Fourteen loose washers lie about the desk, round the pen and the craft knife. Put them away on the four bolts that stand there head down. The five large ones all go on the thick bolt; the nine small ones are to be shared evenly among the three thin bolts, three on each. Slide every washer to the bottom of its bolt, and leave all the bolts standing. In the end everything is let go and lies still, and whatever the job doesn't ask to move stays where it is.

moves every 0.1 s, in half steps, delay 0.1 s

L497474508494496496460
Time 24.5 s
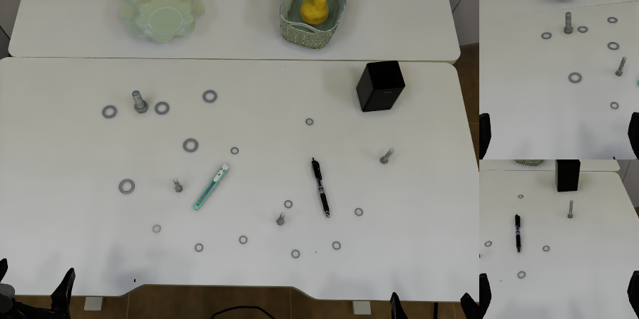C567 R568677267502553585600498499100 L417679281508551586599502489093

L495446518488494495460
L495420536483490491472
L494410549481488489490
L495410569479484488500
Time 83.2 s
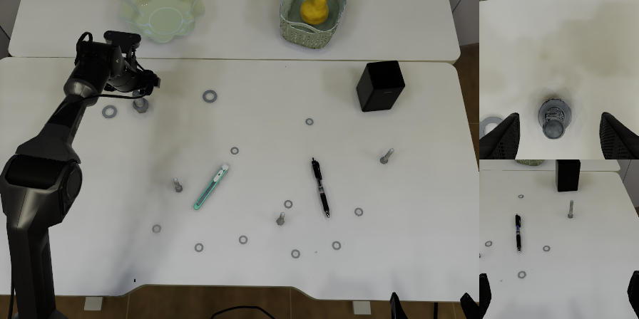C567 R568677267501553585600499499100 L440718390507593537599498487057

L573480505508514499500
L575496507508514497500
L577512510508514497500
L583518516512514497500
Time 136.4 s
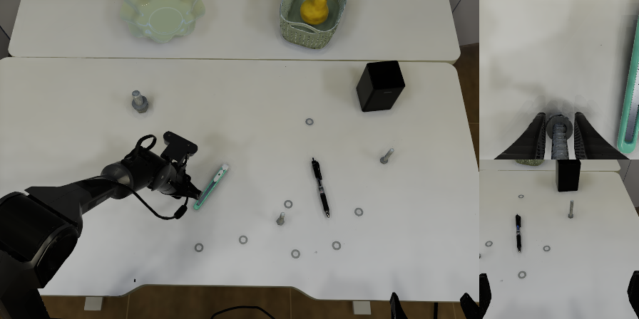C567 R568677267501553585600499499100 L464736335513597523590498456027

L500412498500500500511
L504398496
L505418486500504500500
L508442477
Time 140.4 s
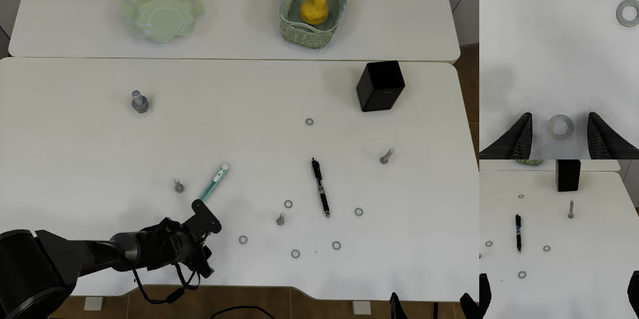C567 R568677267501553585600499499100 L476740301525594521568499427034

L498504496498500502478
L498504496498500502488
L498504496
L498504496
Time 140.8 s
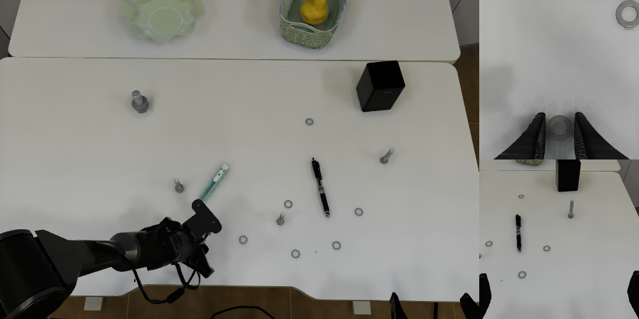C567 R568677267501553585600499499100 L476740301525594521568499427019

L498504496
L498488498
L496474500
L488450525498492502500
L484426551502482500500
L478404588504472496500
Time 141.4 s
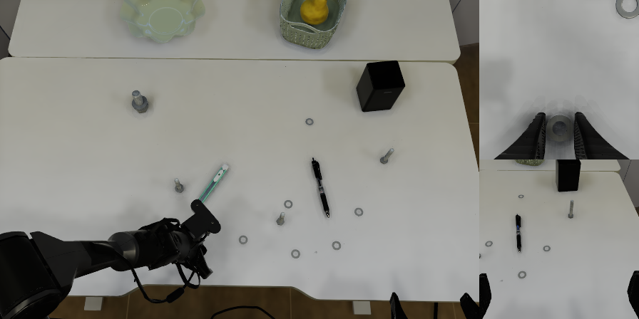C567 R568677267501553585600499499100 L474736302521596519570499429019

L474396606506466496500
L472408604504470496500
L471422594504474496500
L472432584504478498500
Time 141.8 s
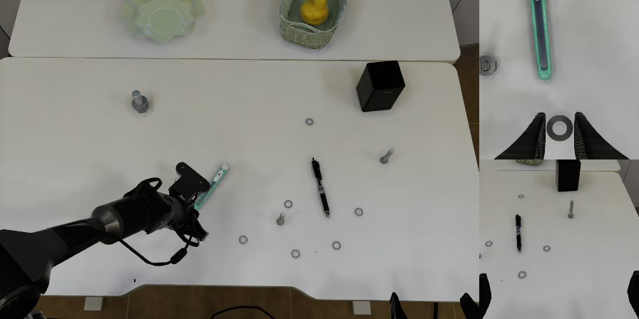C567 R568677267501553585600499499100 L469724318518596523582498443019

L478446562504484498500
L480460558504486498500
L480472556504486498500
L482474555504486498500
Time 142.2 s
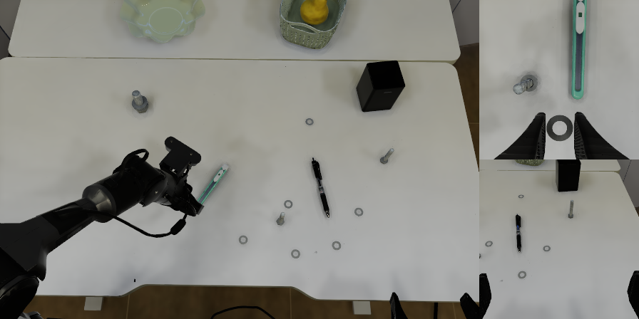C567 R568677267501553585600499499100 L466720328516596525587498450019

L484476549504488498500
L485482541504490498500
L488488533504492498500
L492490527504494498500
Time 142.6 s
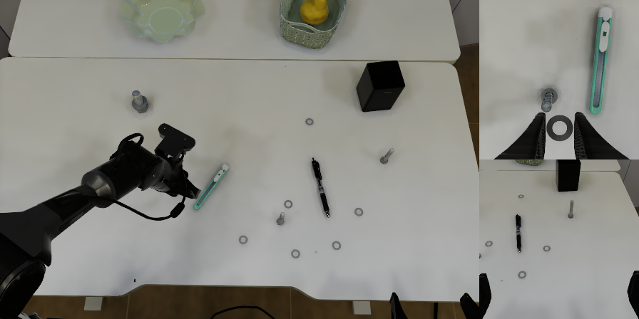C567 R568677267501553585600499499100 L464720332515596525589498454019

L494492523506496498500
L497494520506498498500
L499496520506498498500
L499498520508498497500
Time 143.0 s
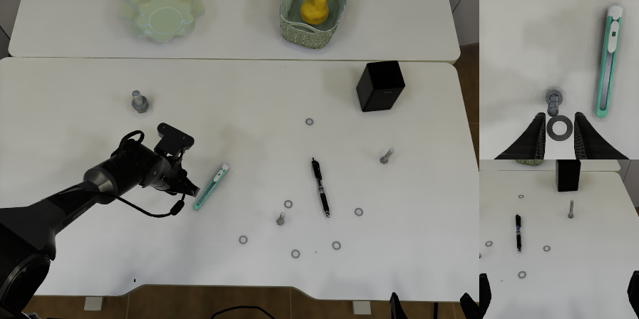C567 R568677267501553585600499499100 L464722333514596524589498455019

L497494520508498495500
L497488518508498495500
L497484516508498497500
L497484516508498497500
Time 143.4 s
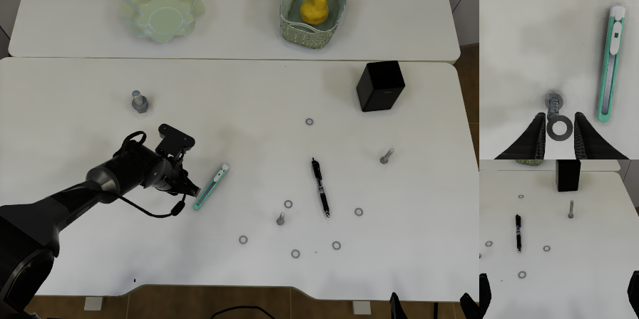C567 R568677267501553585600499499100 L464723333514596524589498455019

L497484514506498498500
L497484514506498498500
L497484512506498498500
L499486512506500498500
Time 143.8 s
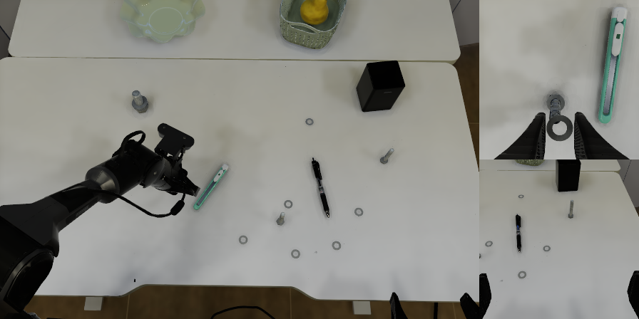C567 R568677267501553585600499499100 L463723334514596525590498456019

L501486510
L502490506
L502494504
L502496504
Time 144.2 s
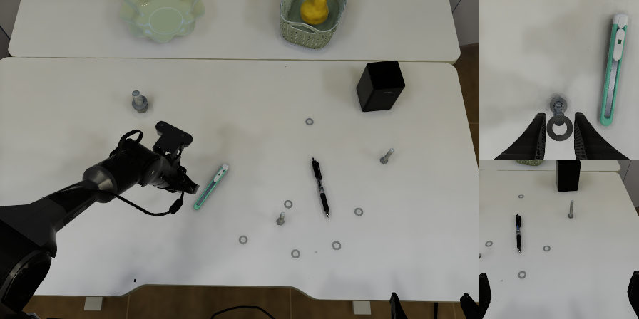C567 R568677267501553585600499499100 L463722335515595527590498456019

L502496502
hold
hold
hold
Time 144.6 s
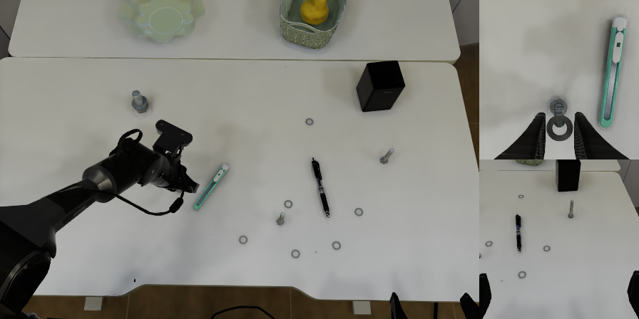C567 R568677267501553585600499499100 L464721335515595527590498456019

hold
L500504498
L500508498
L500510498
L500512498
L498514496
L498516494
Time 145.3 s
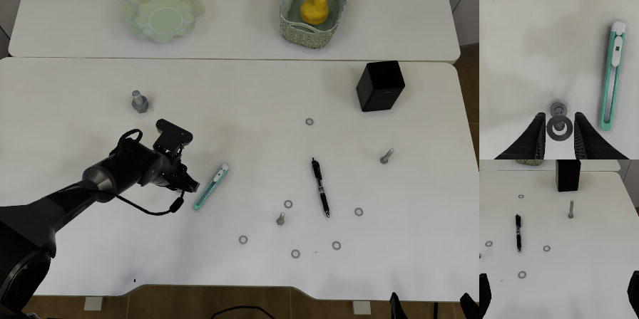C567 R568677267501553585600499499100 L464721336516594529590498456019

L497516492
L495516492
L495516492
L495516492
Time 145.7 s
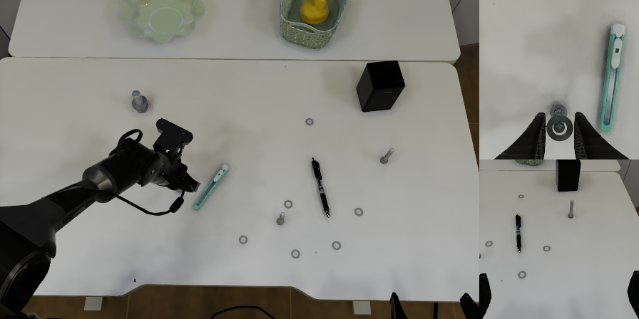C567 R568677267501553585600499499100 L464721336516594529590498456019

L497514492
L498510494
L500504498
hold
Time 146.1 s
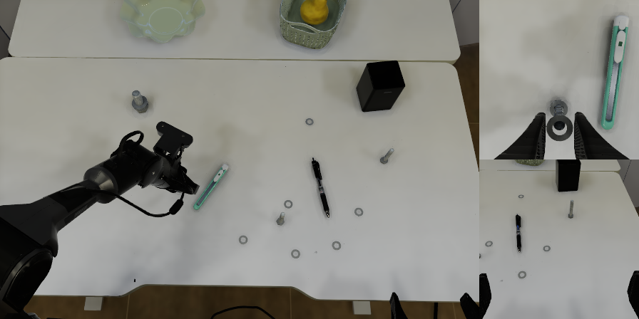C567 R568677267501553585600499499100 L463723335515595527590498456019

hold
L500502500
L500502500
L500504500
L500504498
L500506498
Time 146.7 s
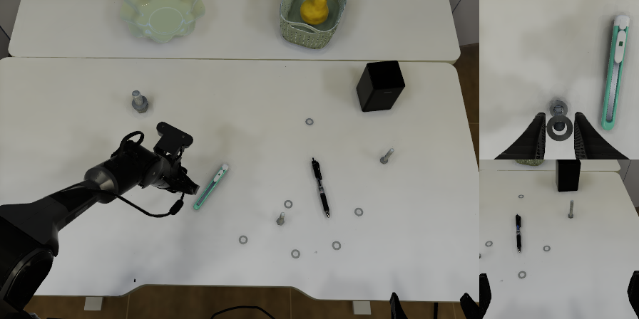C567 R568677267501553585600499499100 L464724335515595527590498456019

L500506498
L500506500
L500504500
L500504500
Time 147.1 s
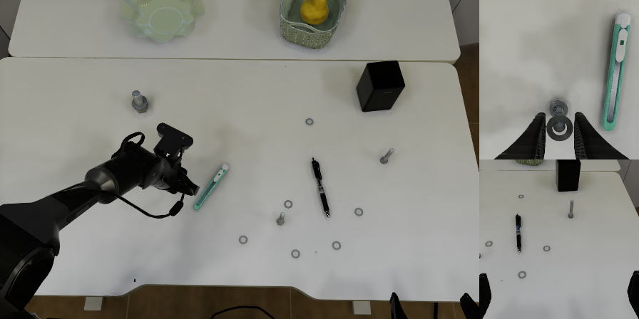C567 R568677267501553585600499499100 L464724335515595527590498456019

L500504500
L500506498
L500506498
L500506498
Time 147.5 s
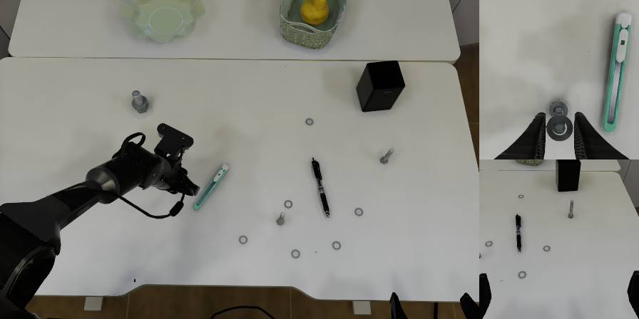C567 R568677267501553585600499499100 L464725335515595527590498455019

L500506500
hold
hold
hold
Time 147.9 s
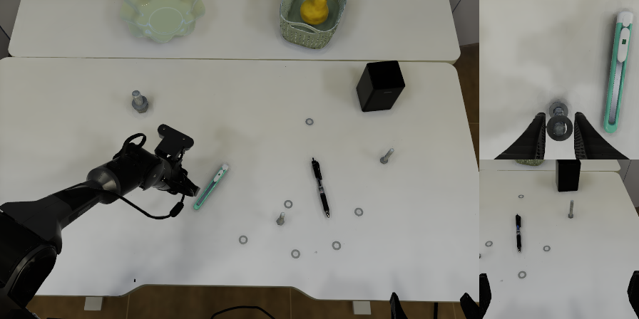C567 R568677267501553585600499499100 L464726335515595527589498455019

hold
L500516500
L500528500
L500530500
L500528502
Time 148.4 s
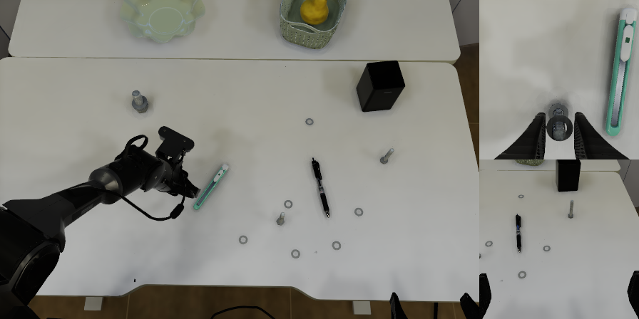C567 R568677267501553585600499499100 L464730335515595527589498455019

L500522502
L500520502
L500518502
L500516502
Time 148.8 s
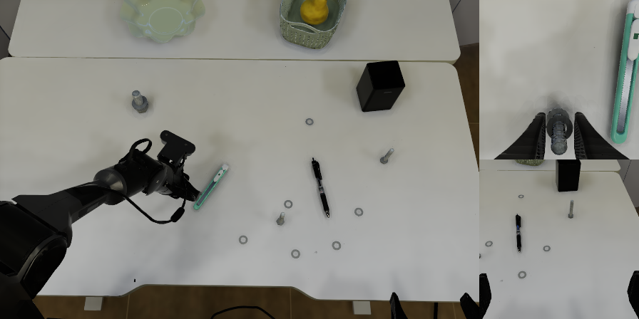C567 R568677267501553585600499499100 L464733335515595527589498455019

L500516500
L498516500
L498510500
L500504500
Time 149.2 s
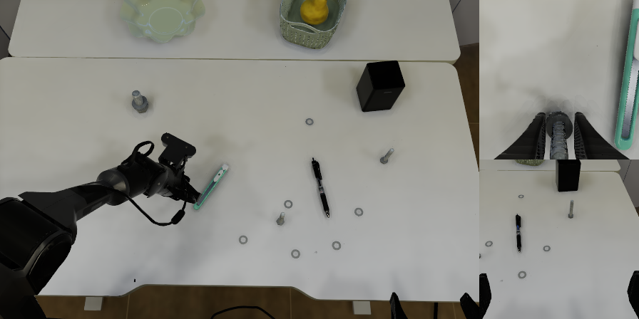C567 R568677267501553585600499499100 L464735335515595527589498455019

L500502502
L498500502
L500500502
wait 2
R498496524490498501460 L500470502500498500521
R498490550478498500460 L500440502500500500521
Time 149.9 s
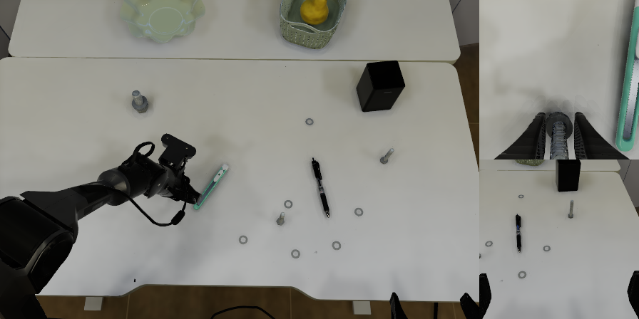C567 R568677269501556583600499499076 L464734335515595527590498456032

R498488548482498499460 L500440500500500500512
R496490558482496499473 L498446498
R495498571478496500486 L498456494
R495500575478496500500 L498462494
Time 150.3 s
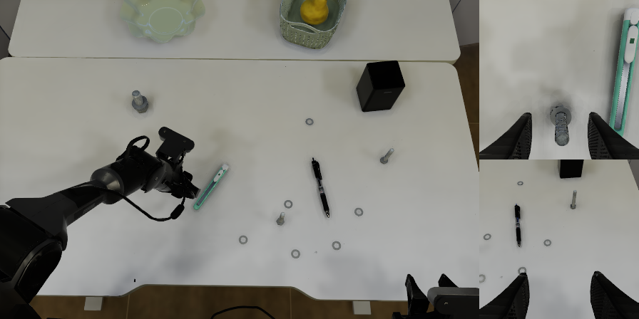C567 R567677279499568574600499502040 L463727335515595528590499456039

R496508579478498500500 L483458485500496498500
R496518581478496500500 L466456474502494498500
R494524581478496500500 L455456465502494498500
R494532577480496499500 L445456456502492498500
